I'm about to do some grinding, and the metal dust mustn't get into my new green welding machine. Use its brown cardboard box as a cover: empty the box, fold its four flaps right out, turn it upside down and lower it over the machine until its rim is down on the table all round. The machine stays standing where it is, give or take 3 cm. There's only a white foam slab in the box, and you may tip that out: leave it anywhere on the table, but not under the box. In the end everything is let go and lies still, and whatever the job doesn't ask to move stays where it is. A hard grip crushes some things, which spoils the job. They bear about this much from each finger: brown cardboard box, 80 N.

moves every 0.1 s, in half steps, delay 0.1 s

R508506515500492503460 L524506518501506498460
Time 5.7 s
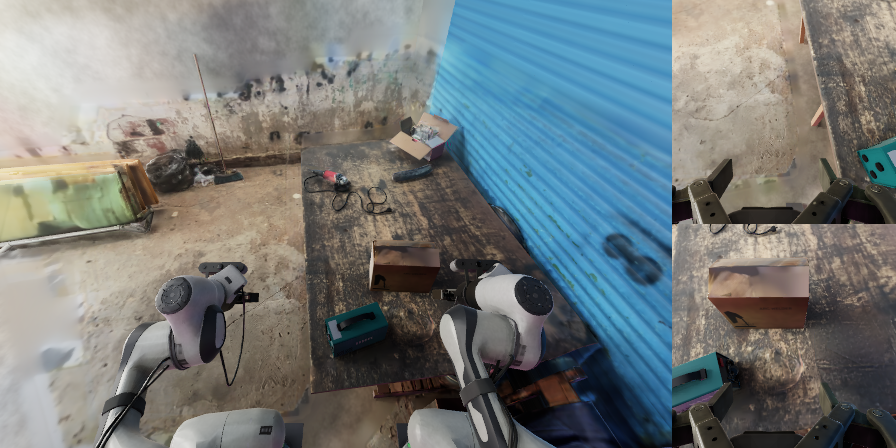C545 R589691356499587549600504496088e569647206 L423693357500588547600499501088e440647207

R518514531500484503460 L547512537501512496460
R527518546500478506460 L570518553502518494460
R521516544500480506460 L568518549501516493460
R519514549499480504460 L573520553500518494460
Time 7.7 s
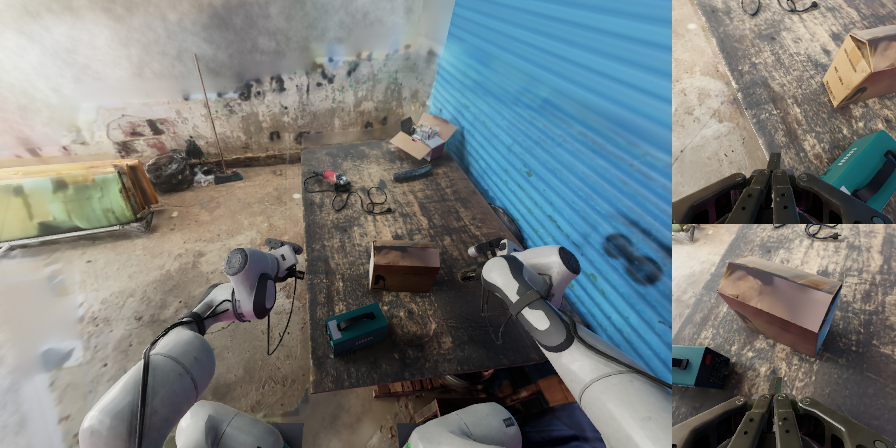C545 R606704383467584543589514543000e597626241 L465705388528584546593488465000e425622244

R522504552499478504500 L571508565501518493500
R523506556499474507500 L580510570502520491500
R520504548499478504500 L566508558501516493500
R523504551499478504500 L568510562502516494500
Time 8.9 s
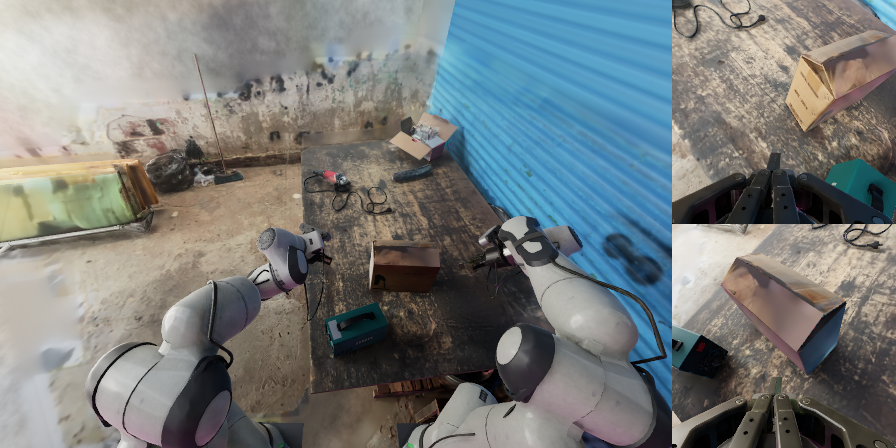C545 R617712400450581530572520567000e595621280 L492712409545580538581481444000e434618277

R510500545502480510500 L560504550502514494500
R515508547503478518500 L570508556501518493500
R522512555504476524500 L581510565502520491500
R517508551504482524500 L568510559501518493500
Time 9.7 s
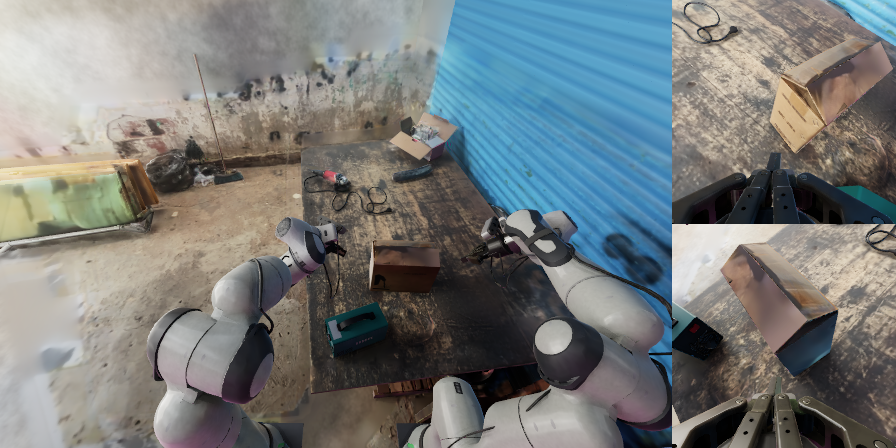C545 R624716410444581520556519580000e618633288 L508716421554577532571479432000e447622293

R504518561500480516500 L570520559504518493500
R497526560501480514500 L569526558504520493500
R492532559500480513500 L566530555502520491500
R492524550501484511500 L551522548502516491500
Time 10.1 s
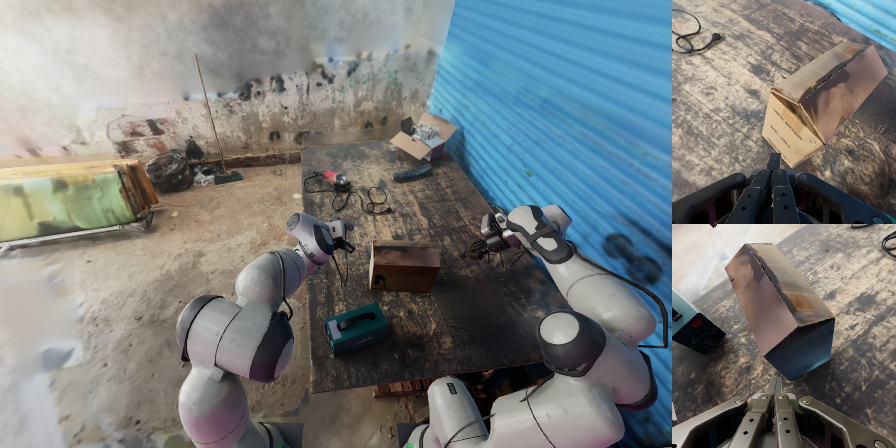C545 R624719416439578514547522586000e627643296 L518720428559576528564478427000e454626301

R488524545501484511500 L544522544502512491500
R486522538501486508500 L537518536502512491500
R486520532502486507500 L534514531502512491500
R487518531502488507500 L531512529502510491500
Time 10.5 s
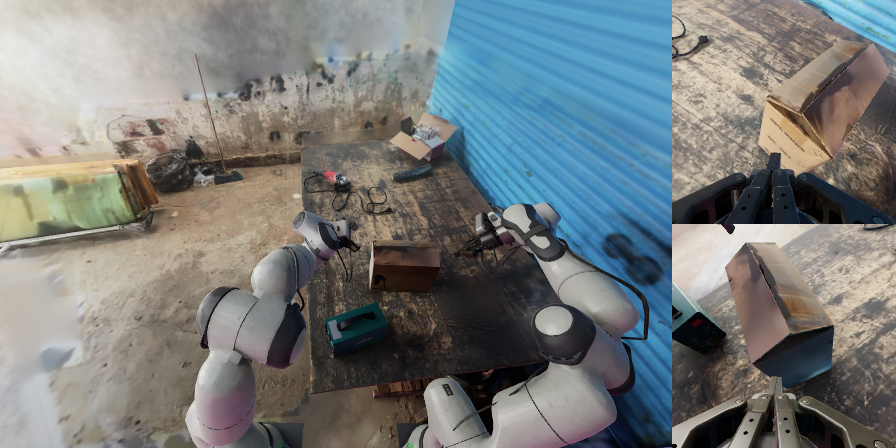C545 R622724421436577509540523588000e630650303 L523725433561575525560477423000e459630308

R488514527502488507500 L526508525504508493500
R491512524502490507500 L525506523502508494500
R494512523502490504500 L525504521501508493500
R495512522502490504500 L523504519501508493500
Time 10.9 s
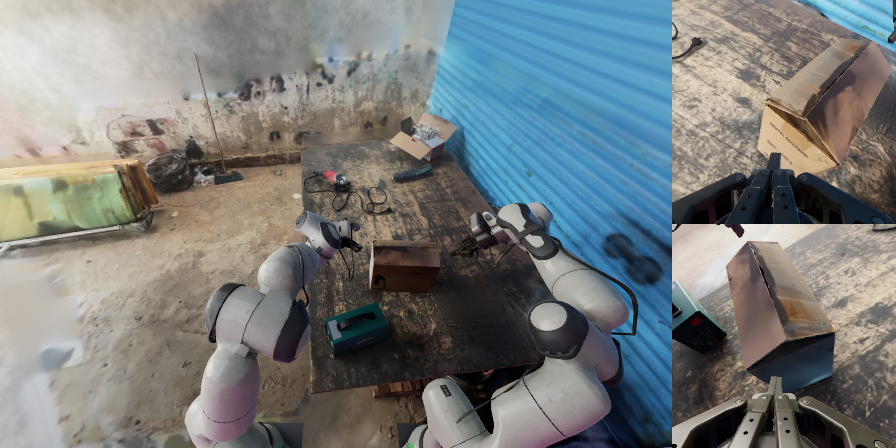C545 R619726424435576506536524590000e630654307 L525727435563574524557477421000e460633311

R493512520502490504500 L523504519501508493500
R495510519502492504500 L520502517501506493500
R499506517502494504500 L517498514501504493500
R501504514502496504500 L515494513502504494500
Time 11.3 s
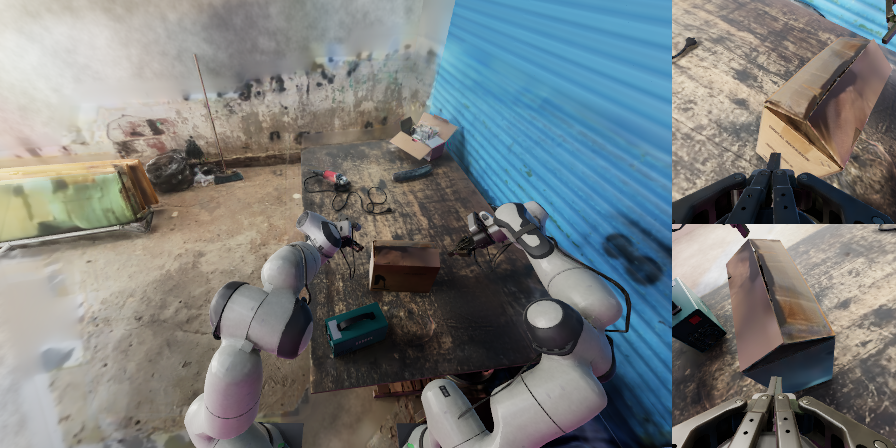C545 R618728425435576504534524591000e630656309 L527729436564574522555477420000e461635313

R504500511502496504500 L512492510502504494500
R502500510 L511490509502504494500
R502500510 L511490509501502493500
R499500510 L509494508
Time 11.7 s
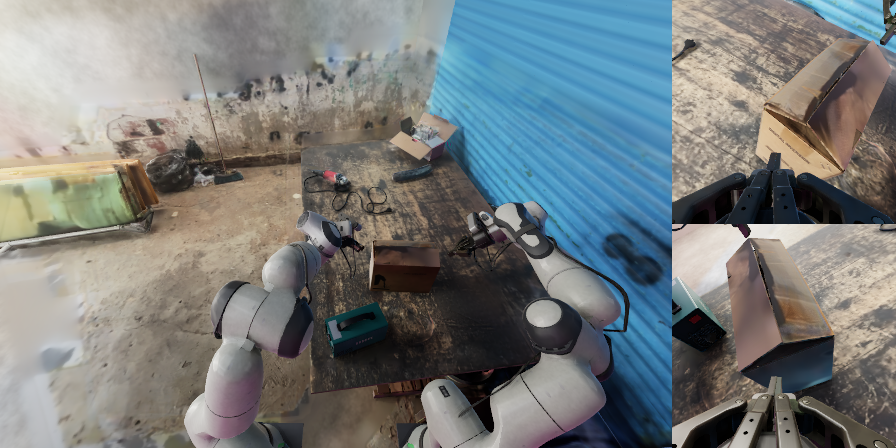C545 R618728425434575504533524591000e631657310 L527729437564573522554477419000e461635314

R498498509 L505498507
R496498507 L505500504
R497496503
R497496500
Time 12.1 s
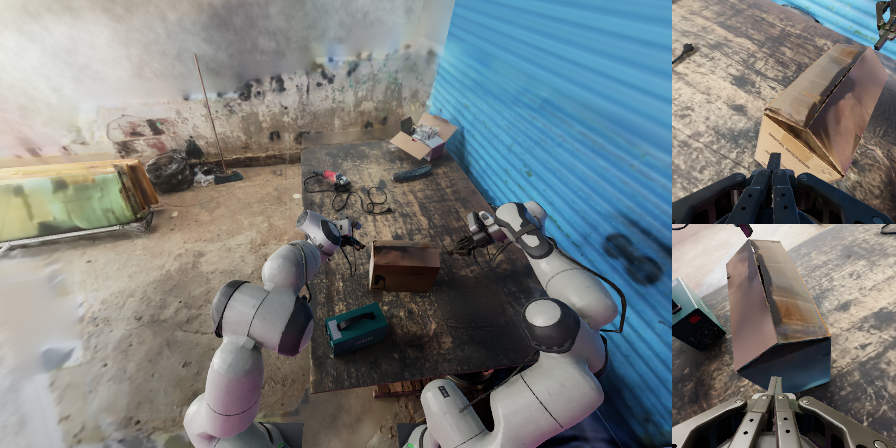C545 R618729427433574504532524592000e631659311 L528728438566572522553476419000e461636315

R498496499
R498496496
R498498496
R501500496
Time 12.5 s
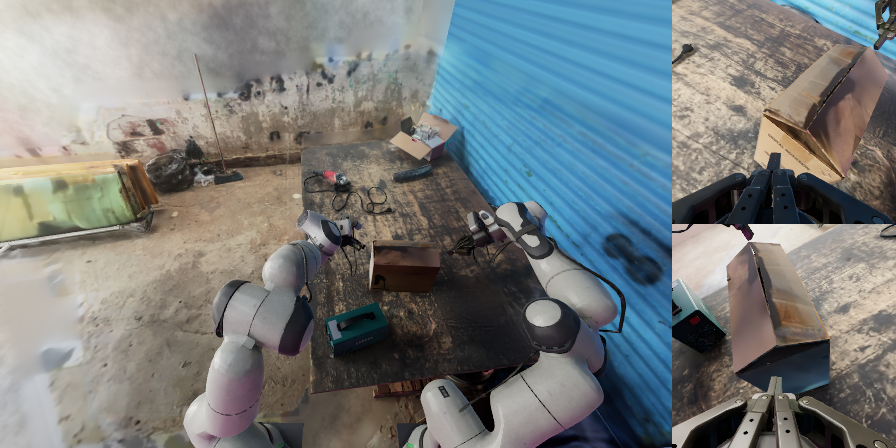C545 R618728427433574504531523592000e632660311 L529728438566572522553476419000e461636315

R501500496
R501500496
R501500496
R501500496
R501500496
R501500496
R501500496
R501500496
R500500494
R498500496
R498500496
R498502496
R498502496
hold
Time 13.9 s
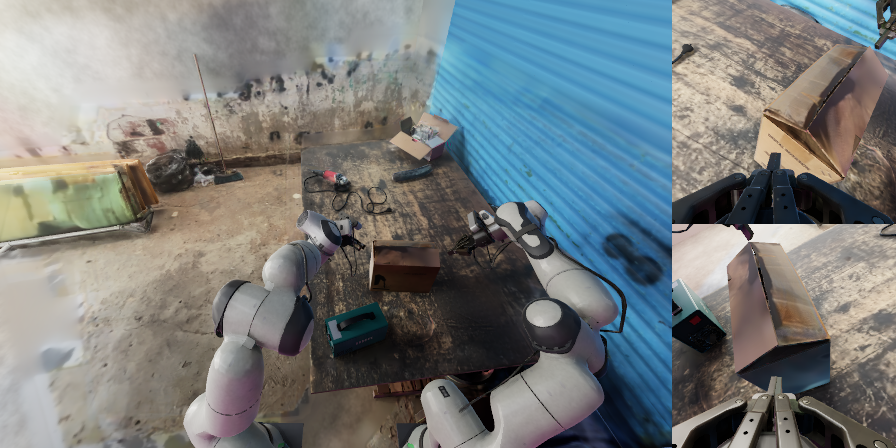C545 R618728427433574504532524592000e632659311 L529728438566572522553476419000e461636315

hold
hold
hold
hold
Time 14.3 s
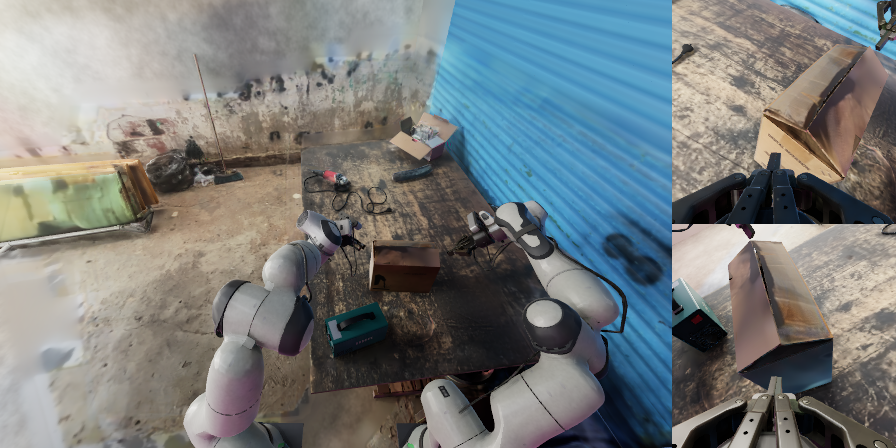C545 R618728426433574503531524592000e632659311 L529728438566572522553476419000e461636315

R499500504
R492508506 L510508498
R484516507 L524516496
R475524508 L537524497
R469528508 L545532496
R467520509 L546530502
R465512507 L543526505
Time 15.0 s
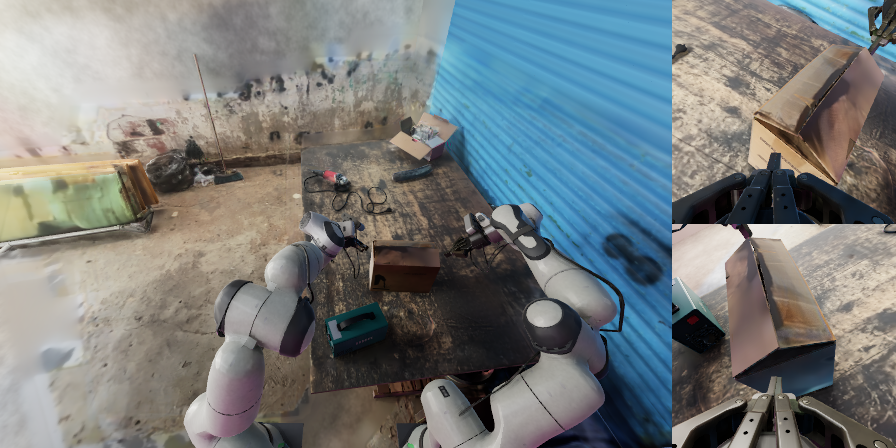C545 R615732427433574503531524592000e632659311 L533730436567571521552475419000e462636315

R464502509 L541518511
R462496508 L541512513
R464490509 L538506517
R468486507 L534502518
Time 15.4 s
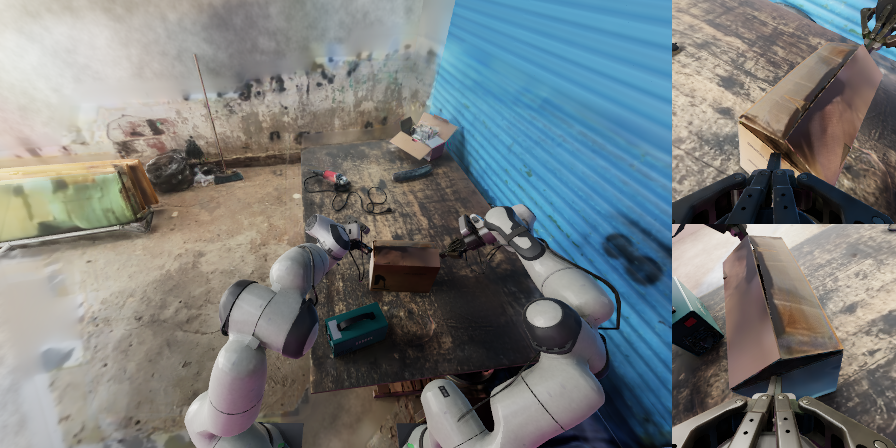C545 R611733427434575503531524592000e631658310 L537731434567572521552475418000e464637315

R471482507 L531500519
R472482508 L531500519
R472480508 L530498517
R469478508500502506500 L535498514
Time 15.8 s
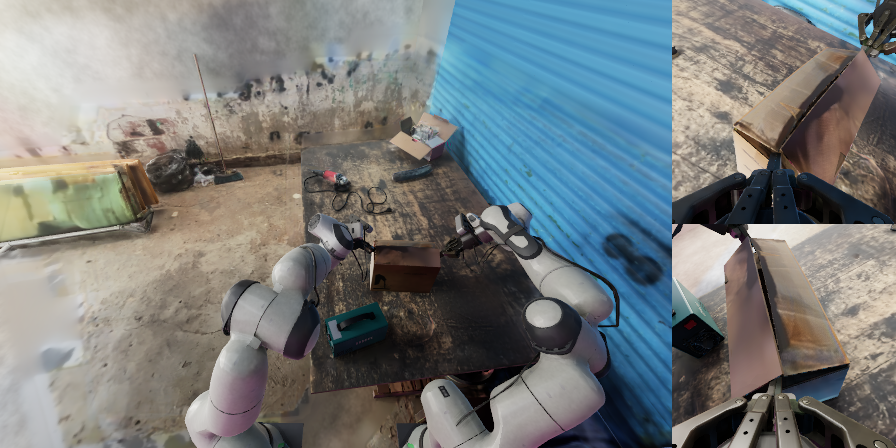C545 R608732427435576503531524592000e630656310 L540730435567571521553475419000e465637315

R464474509502502507500 L538496514
R465474510502502507500 L538496514
R469472500502504507500 L532496524
R473470488500504506500 L526494535500500506500
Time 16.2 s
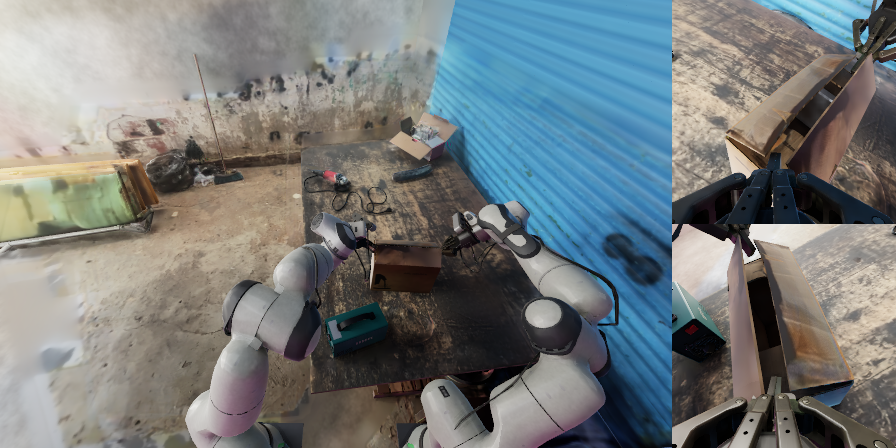C545 R605730427435576503531524592000e629655310 L544727435568570522553474419000e466638314

R477468478500502506500 L525492542502500507500
R473466473500502506500e505476463 L527490546500502506500
R469464471502502507500e505476460 L527492546500502506500
R466464472502502507500 L527494546498502506500
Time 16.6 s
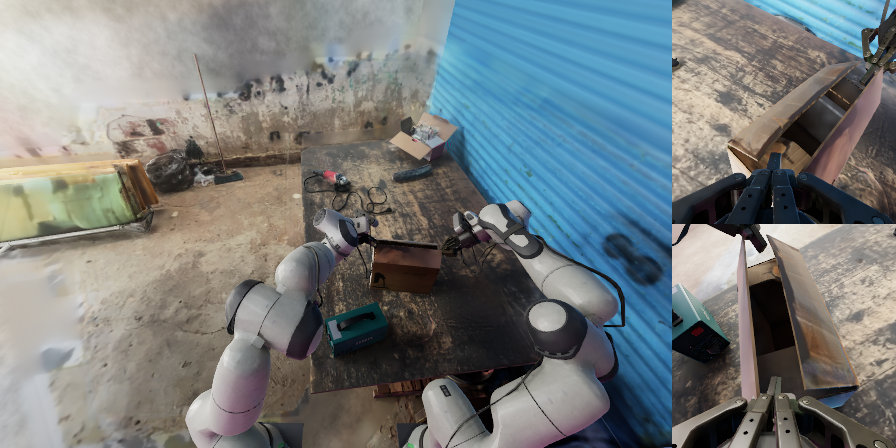C545 R604727424435576503532524592000e629652307 L545724438568570523554475419000e467639316

R465464470502502507500 L528494544498502506500
R466464472500502506500 L525494547498502506500
R472472468 L519500552499502507500
R473478467 L516506555499502507500
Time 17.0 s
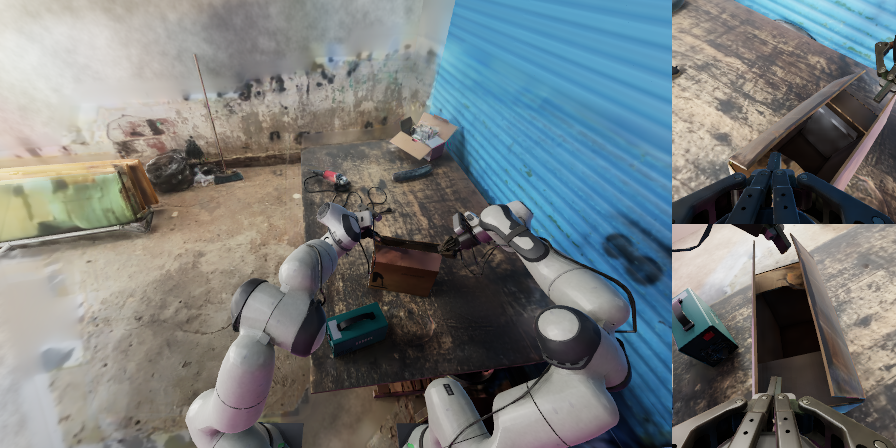C545 R601723420434575503531524592000e629648301 L549720442568570523553475419000e468642318

R473482464 L516510558499502507500
R474486463 L515514560499502507500
R470498446 L521526575499502507500
R464510431503502505500 L525536592498502506500
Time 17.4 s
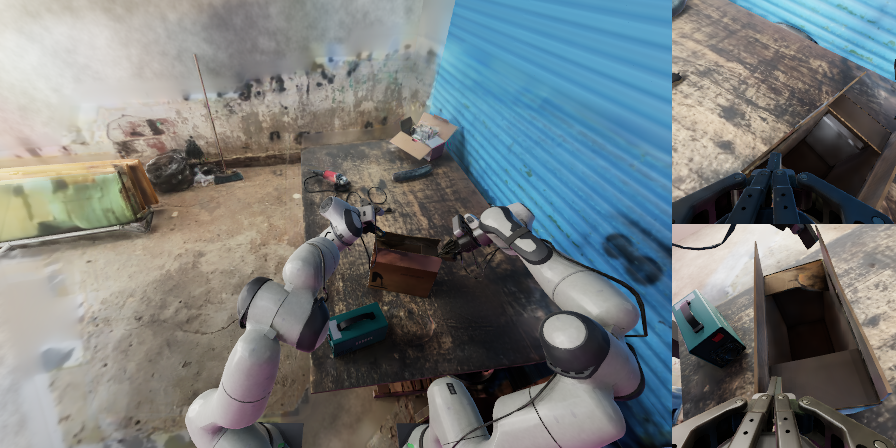C545 R598722414435576503532525591000e627644296 L552719448568570523553475419000e470646322

R471512442505500504500e496474442 L521538580498502506500
R480530455e505488457 L516558568499500507500
R486542473505500504500 L512574552500500506500
R491558489506498505500 L509586536500500506500
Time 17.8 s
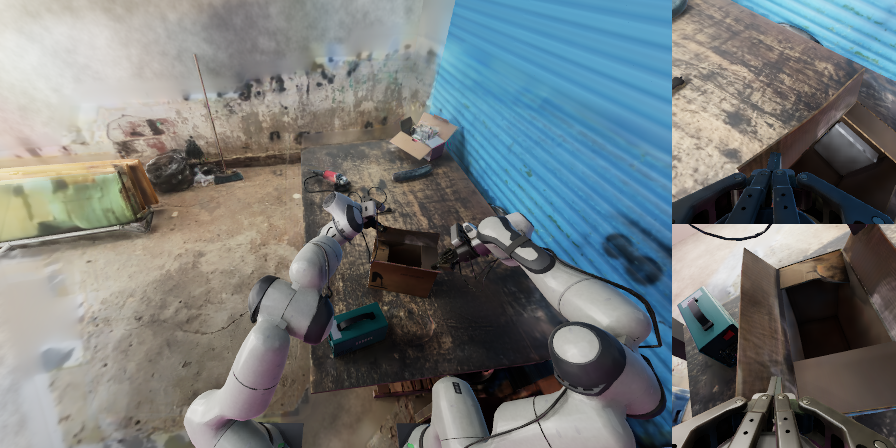C545 R595725405435576503533525591000e626640289 L554722457568570522553475419000e472656329

R491566498506498505500 L507590526
R495508506506498505500 L502526523
R495446512506496505500 L500462518
R485418534506496505500 L480426502
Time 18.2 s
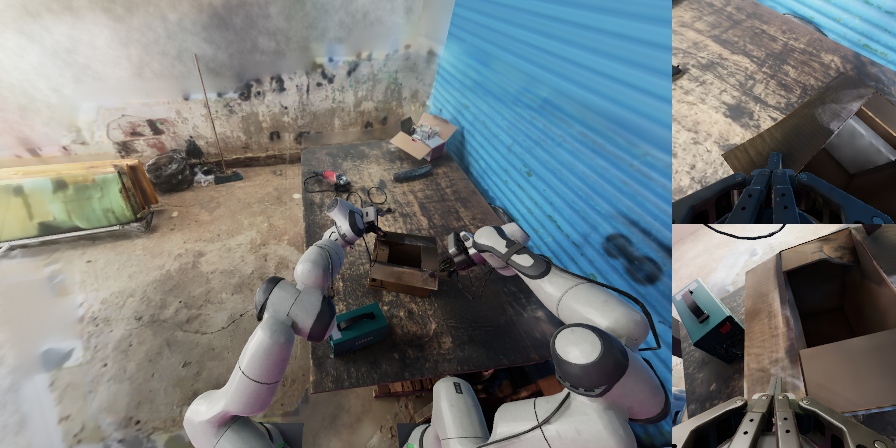C545 R594732402435576503534526591000e627640288 L555731458567571522554474420000e473661332

R473410548506498505500e504508514 L459418484
R468418557e504512524 L440432465
R457442563 L421462444498498506500
R451460571 L412484431496498507500
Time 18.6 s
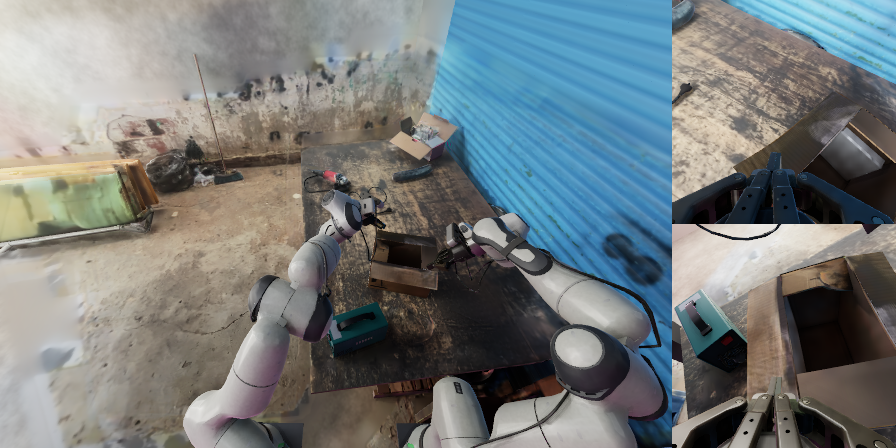C545 R590723407435576504533523591000e626639289 L552718459568569525554475419000e470655329

R447474578500498506500 L407496422499500507500
R463482566499498507500 L427504434499500507500
R465486570501498508500 L429502432500500506500
R464488574501500508500 L429498432
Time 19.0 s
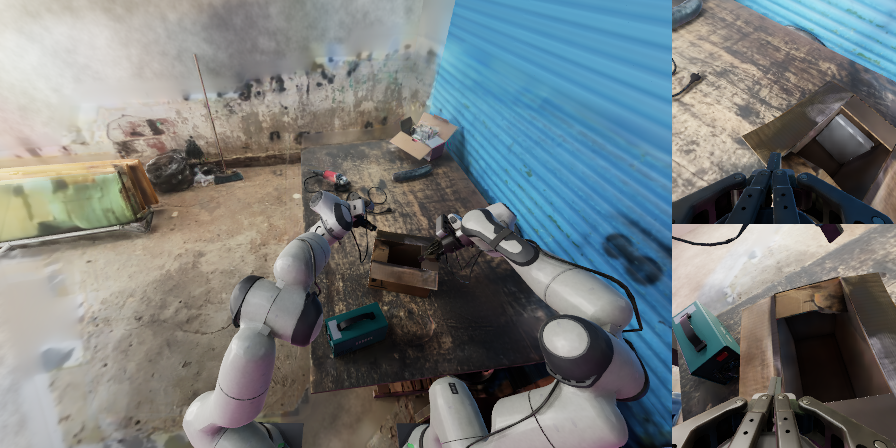C545 R582720414436577503533523592000e623640295 L541715452567570525556475421000e465644322

R460488579502500510500 L426496433505500504500
R466488571502500510500 L437496442
R468490570502500510500 L443492447
R474492565502500510500 L452492452503500500500
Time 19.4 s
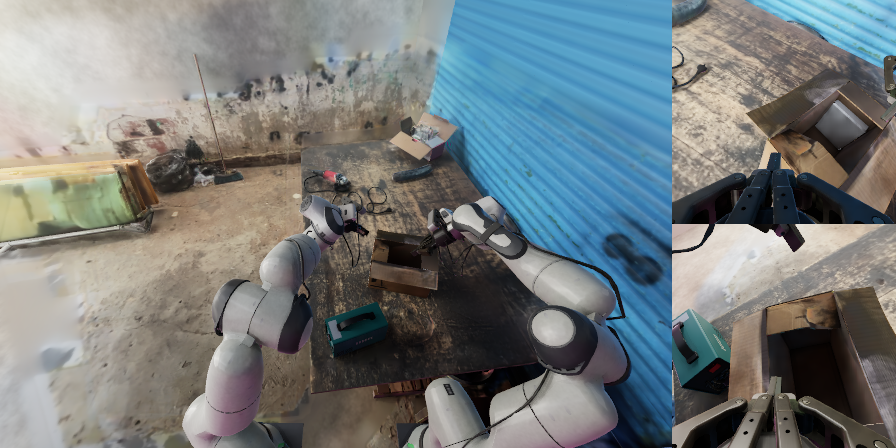C545 R577719421436577503532523592000e622641301 L531714445565571526557477421000e460636315

R477492562502500510500e524556549 L458494460
R480492559502500510500e524554546 L464496465
R482492553501500511500 L469498471
R483492548501500511500 L475498477
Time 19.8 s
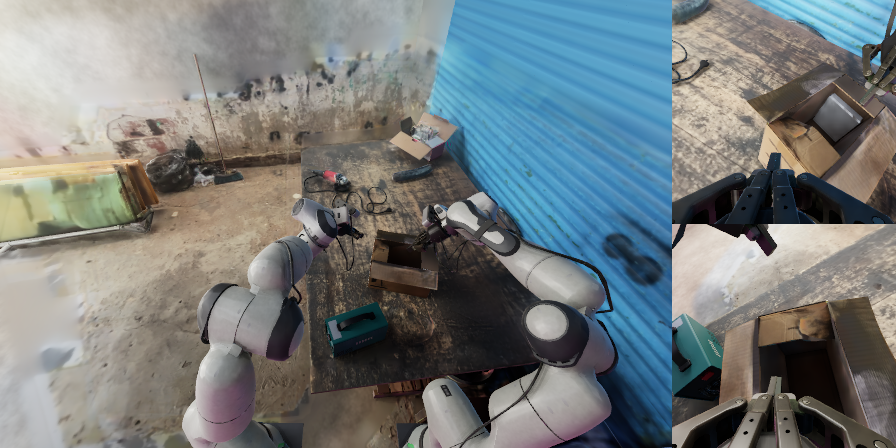C545 R573719425437577503532523592000e622644305 L525713440566571526557476421000e457631310

R487494544501500511500 L478498479504500501500
R489496541499500510500 L480498483
R489496538501500508500 L480496483
R489494538501500508500 L480496483
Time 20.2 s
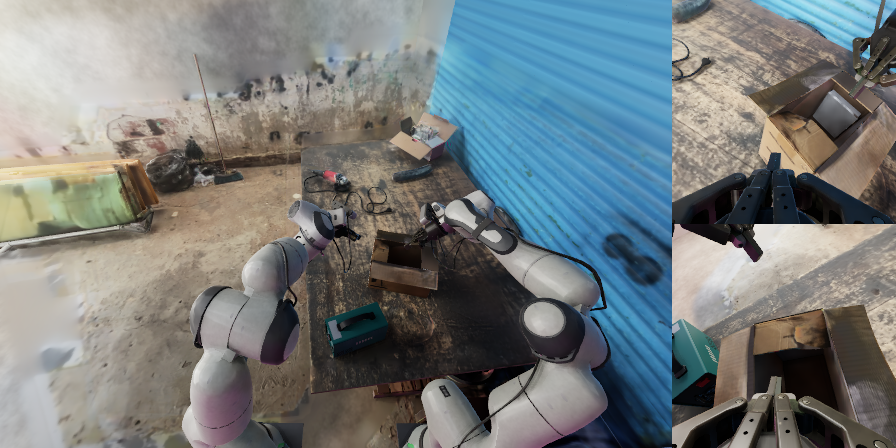C545 R571719428436577503532523592000e622646308 L523712437565571526557477421000e455629308

R492494535501500508500 L485496487
R494494532501500508500 L488498490
R497496529501500508500 L492500494
R498498527501500508500 L495500496
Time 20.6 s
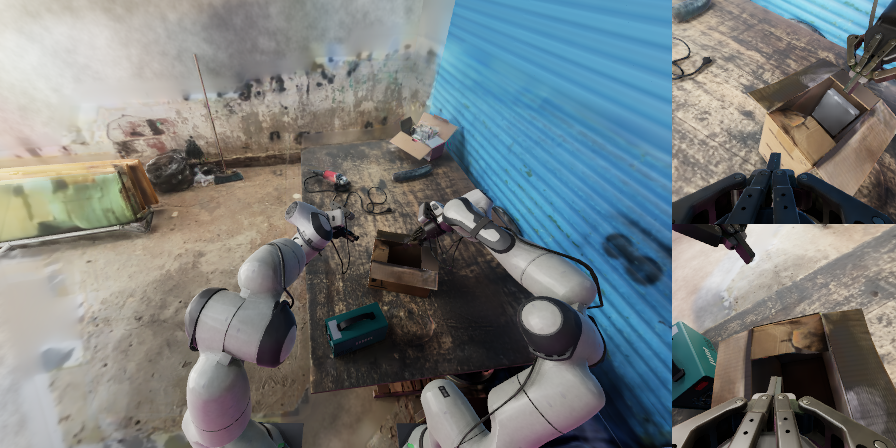C545 R570718430436577504532523592000e622647309 L521712436565571527557477421000e454628307

R499498526501500508500 L496500499
R498498524501500508500 L496500499
R499498517499500507500
R502498510498500506500
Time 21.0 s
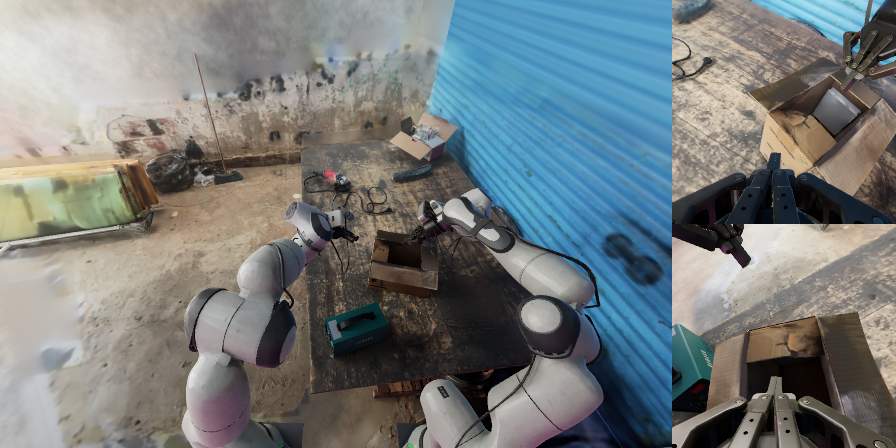C545 R570718432434575504532523592000e623649311 L520712436565571527557478421000e454628306

R502496504
R503496500
R500494497
R498496496
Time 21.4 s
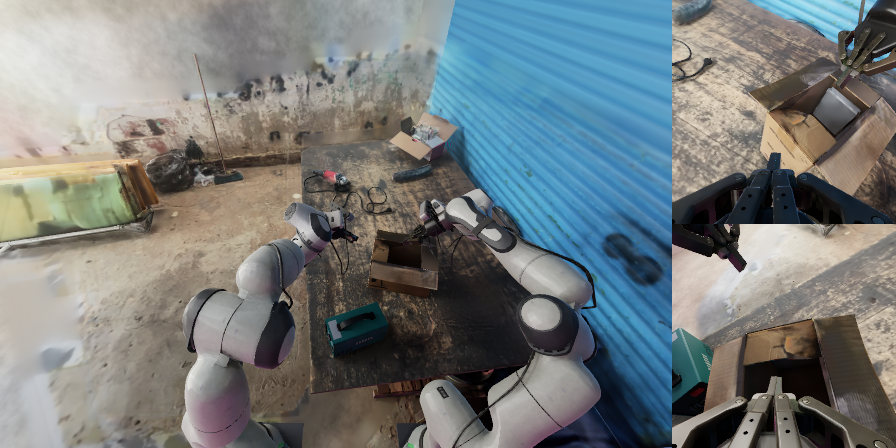C545 R570718433432573503531525592000e624652313 L520712435565571527557478421000e453628306

R497496495
R500498494
R502498494
R502498494
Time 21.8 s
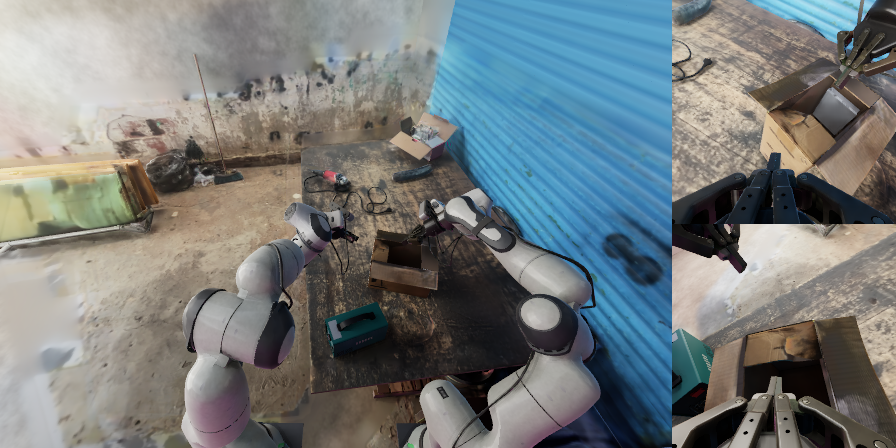C545 R570718434432573503531525592000e624652313 L520712435565571527557478421000e453628306

R502498494
R502500494
R502500494
R502502494
R502504494
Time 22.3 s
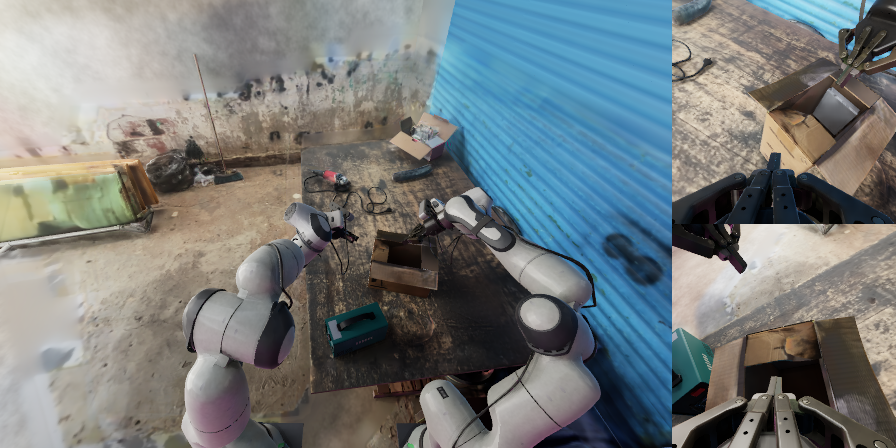C545 R570717433433574503531524592000e623651313 L520712435565571527557478421000e453628306

R501506496
R501506496
R500504497
hold
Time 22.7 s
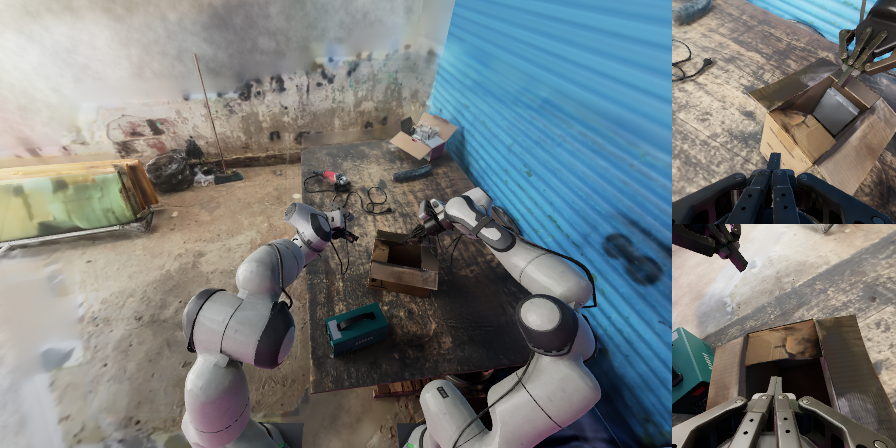C545 R570718433433574503531524592000e623651312 L520712435565571527557478421000e453628306

hold
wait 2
R488526498503506500500
R478552495503514500500
R468576489502518501500
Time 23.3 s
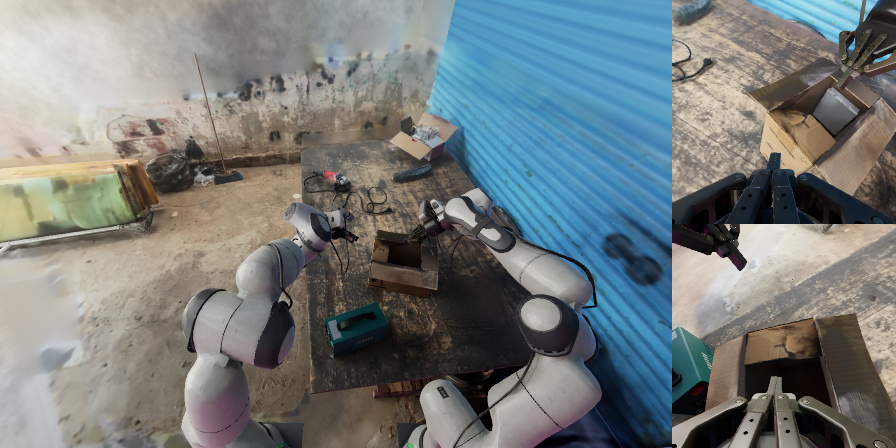C545 R570719433433574504532524592000e624651312 L520712435565571527557478421000e453628306

R463588482499520502500
R464590480499522502500
R464588483499524502500
R461562491499518502500
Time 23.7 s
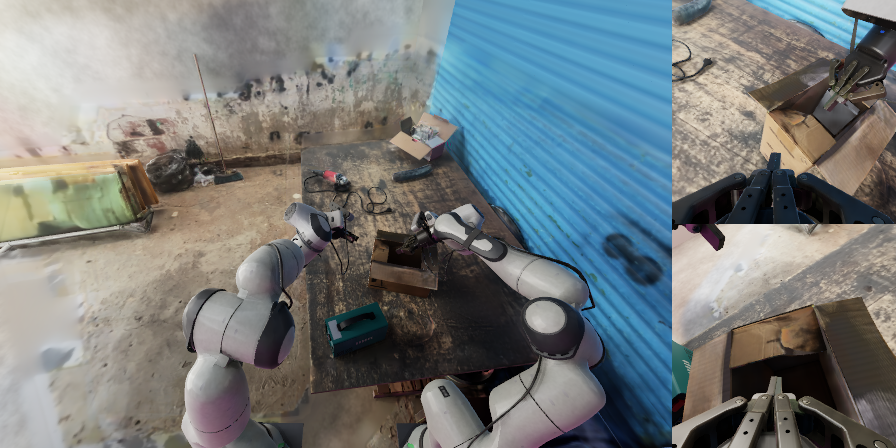C545 R564732431434574511541523588000e625650310 L520712435565571527557478421000e453628306

R457536498499510502500e499506507
R452514507499506502500e494506516
R449504517
R461490519
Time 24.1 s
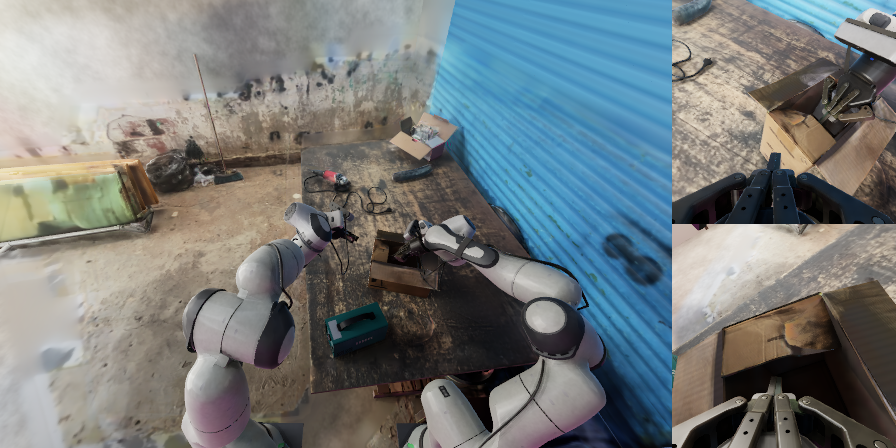C545 R558739430435574514545524586000e625650310 L520712435565571527557478421000e453628306

R472480515
R487472513
R497466513
R495460512
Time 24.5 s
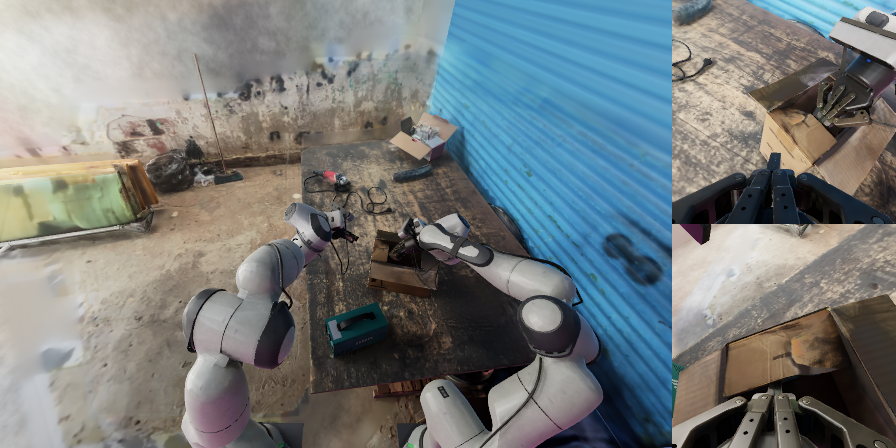C545 R554737431435574514546524586000e624650311 L520712435565571527557478421000e453628306

R493454512
R490452512
R488450511
R484452510
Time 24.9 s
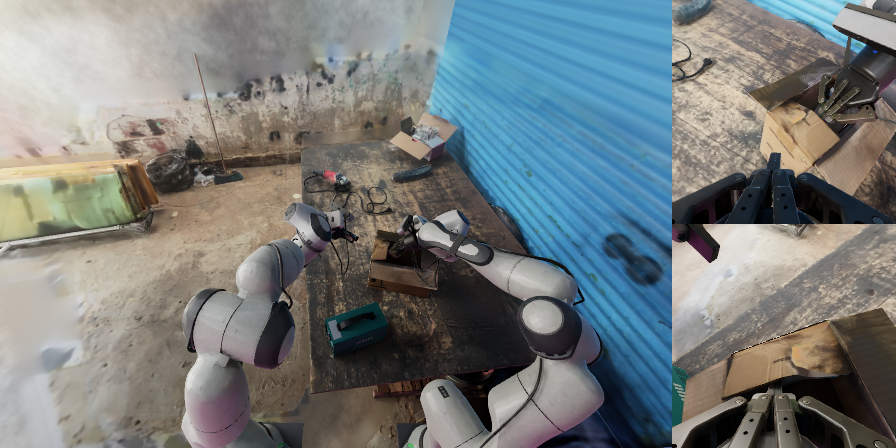C545 R552733431436575515546522586000e622648310 L520712435565571527557478421000e453628306

R480454512
R477456512
R474456512
R469460516
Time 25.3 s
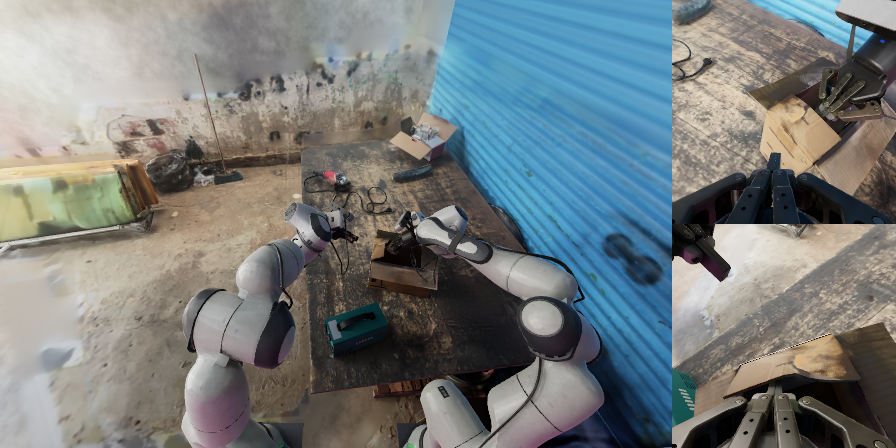C545 R550728432436575516547522586000e621646310 L520712435565571527557478421000e453628306

R465464517
R461466519496500505500
R458466519496500505500
R442470522498500506500e484510528
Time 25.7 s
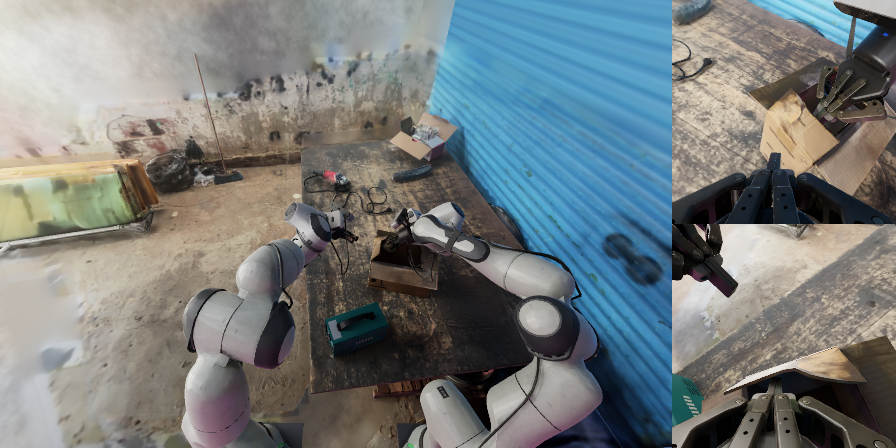C545 R546725432436576516547522586000e619645311 L520712435565571527557478421000e453628306

R428476526498500506500e480514536
R420494530
R418512536
R470504530 L519498503500504500500
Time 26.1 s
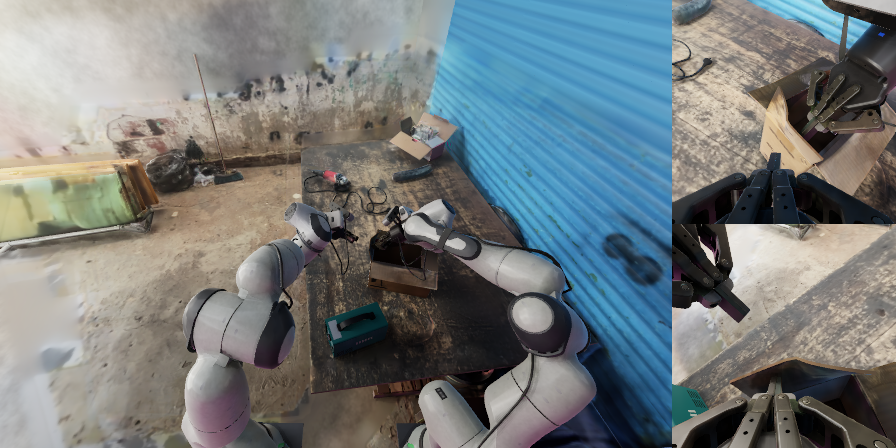C545 R536723433436575515546523586000e616645313 L520712435565571527557478421000e453628306

R522488524 L537498505500508500500
R565470518 L553498508500514500500
R592458512 L565500510498518499500
R597450503 L568500510499520502500
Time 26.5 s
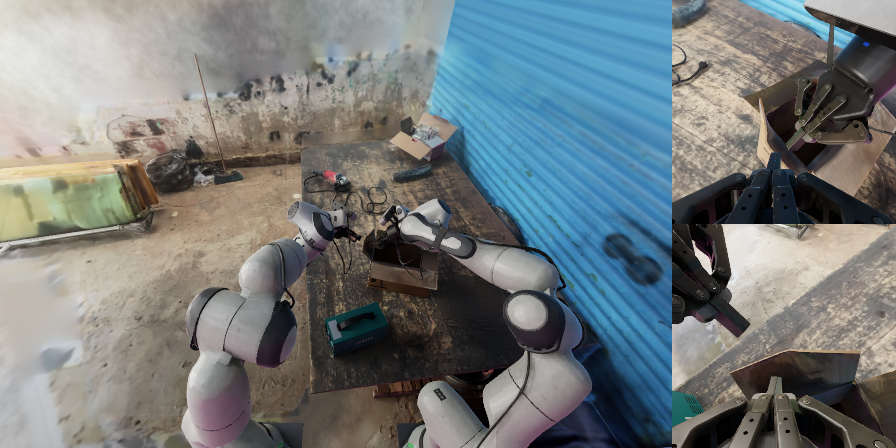C545 R537723435436576515548523585000e616645314 L524711436566570526555478419000e454629307

R591448498 L563502511499520502500
R586450494502496504500e540512471 L551514511500518503500
R585452493502494504500e536512473 L538526511499516504500
R582456493502494504500 L528534508500516506500
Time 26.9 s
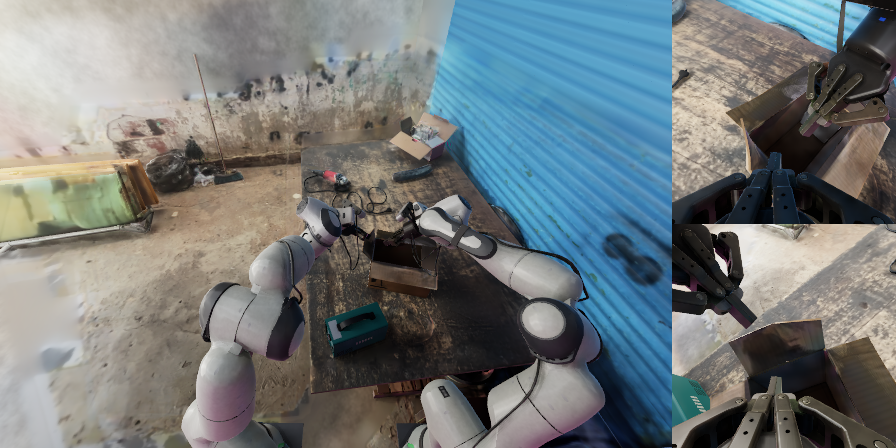C545 R552718433436576516549524584000e620645308 L534711437569569521548477416000e457633312

R585462493502494504500 L508552506499512504500
R589468491502494504500 L493564505500510503500
R579474490503494505500 L483566504500508503500
R581478490503494505500 L478568505
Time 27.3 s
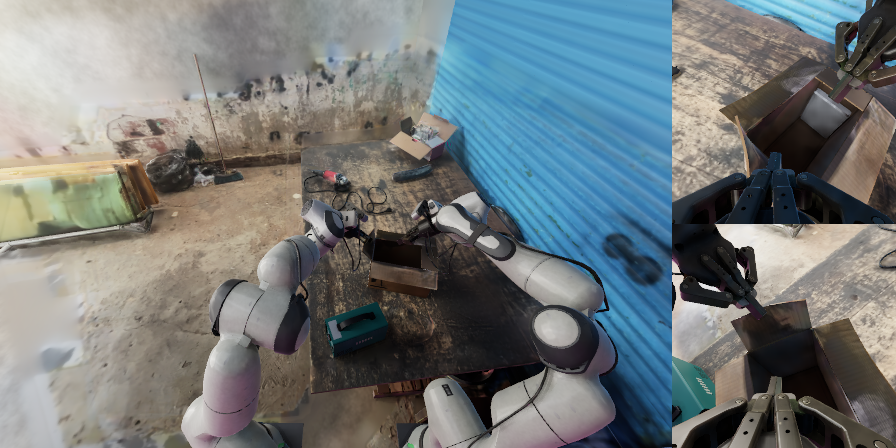C545 R565714431437576515549524584000e624644303 L535719438569571518545478414000e460636316

R583482488503494505500 L476568504
R565484492502494507500 L483552501
R569484493502496507500e540532487 L482554500
R573486491502494507500 L480558499
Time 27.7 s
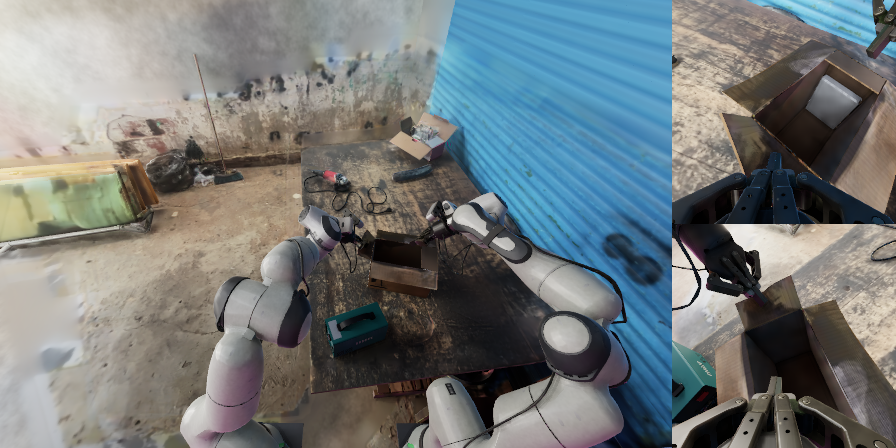C545 R578713428437576515549524584000e626644299 L532729440569571516544477413000e460639320

R559486495504494508500 L481548497
R565484497505494509500 L492504494
R571486497505494512500 L503458490
R579486493505494512500 L516418487
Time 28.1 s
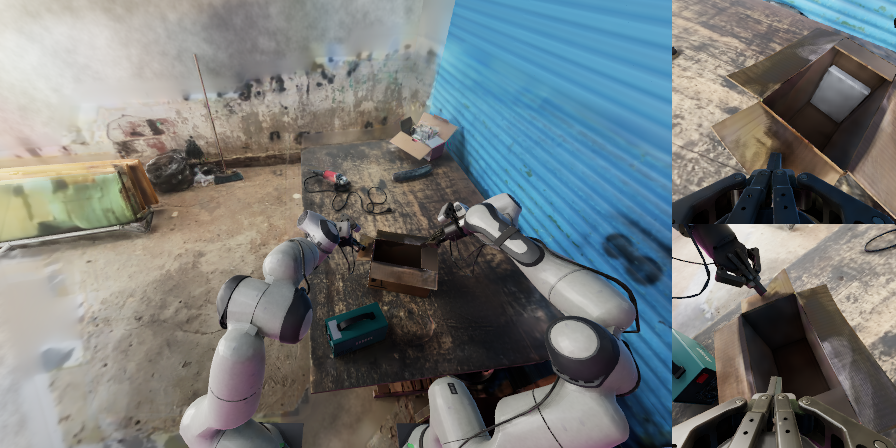C545 R588713425439578515550523584000e628645296 L530734441569571516544477413000e460641322

R562488497504494511500 L514420486
R561490499504494511500 L536434476
R557492501504494511500 L557456467496502505500
R560492500505494509500 L578470463495502506500
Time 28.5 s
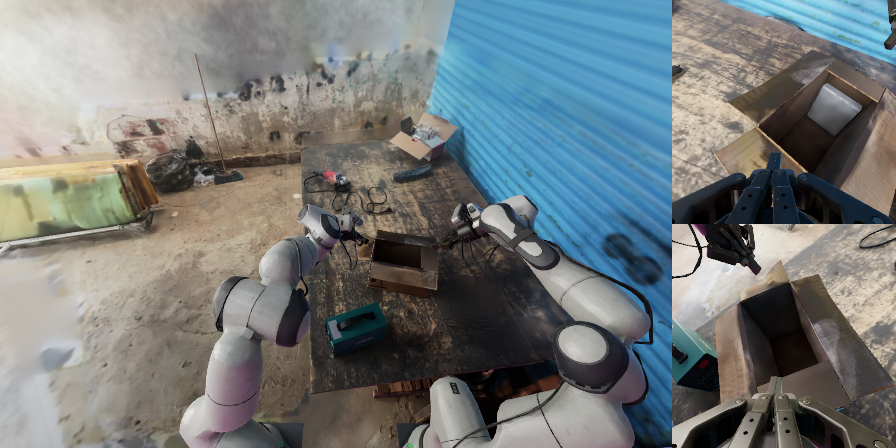C545 R599712422438577515549524584000e631646294 L534724441571568518544478413000e459639319

R547494503505494509500 L564484470496502507500
R547494503505494509500 L566488474498500509500
R547496503504494508500 L569492480498500509500
R553496502504494508500 L578494482498500509500
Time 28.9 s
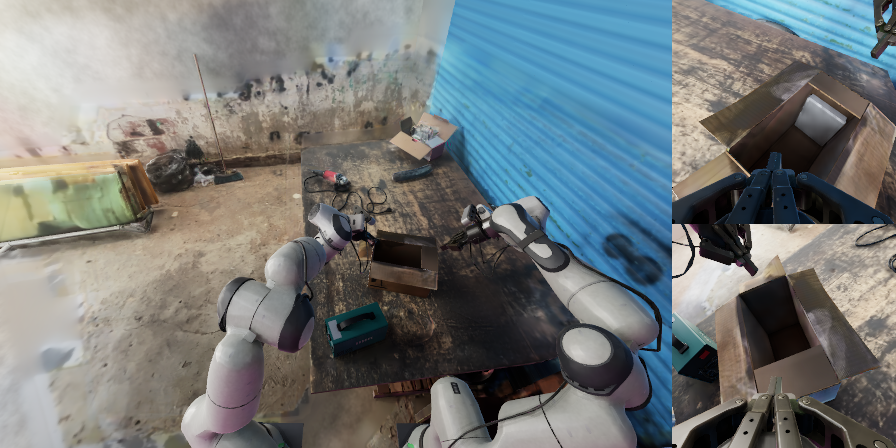C545 R606712421438577515549523584000e633647292 L545720437571568517543477413000e462638318

R543496505504494508500e535546508 L566498487499500507500
R544496503505494509500e536548507 L570500491499500507500
R547496503504494511500 L575502492499500507500
R548494501505496512500 L580500492499500507500
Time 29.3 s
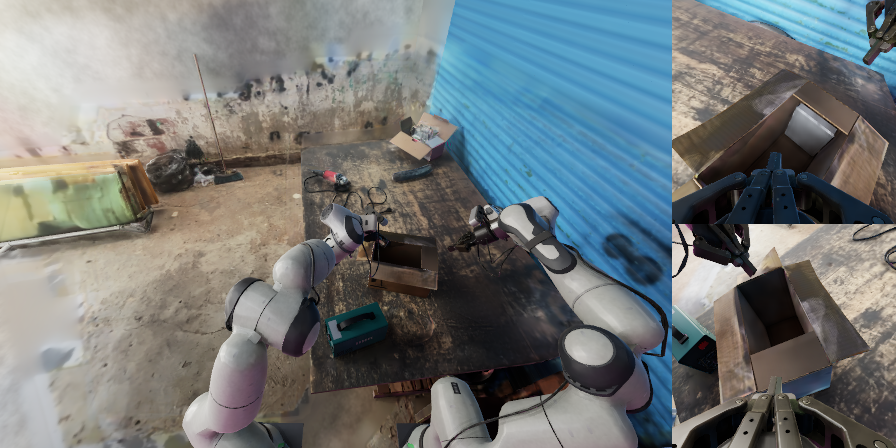C545 R613712419439578514549523584000e634649292 L556719434571568516543476413000e466640317

R544494503504496511500 L570500494501500508500
R541496503505496509500 L564500496502498507500
R535498505505494509500 L554500498502498507500
R529498506504494508500 L547500497500498506500
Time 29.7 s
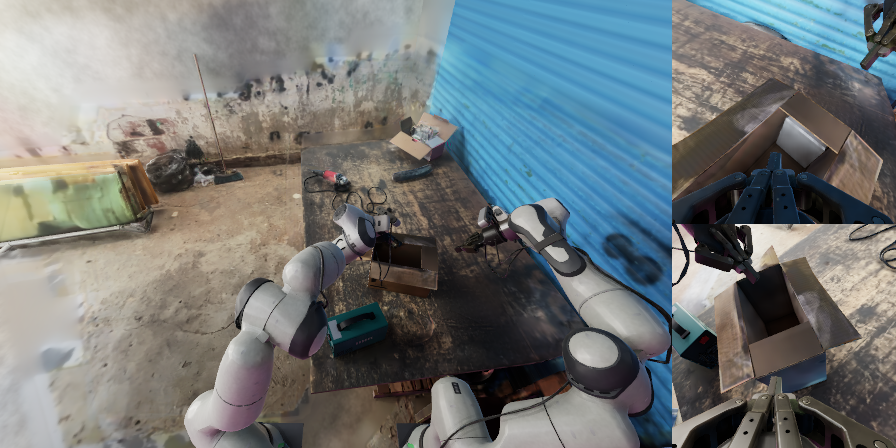C545 R619711418438577515549524584000e636651291 L567718432571569516543476413000e469642318

R526498506504494508500 L541500498499500507500
R522500508504494508500 L534502500499500507500
R519500508504494508500 L528502500501500508500
R518502510504494508500 L524502499502500507500
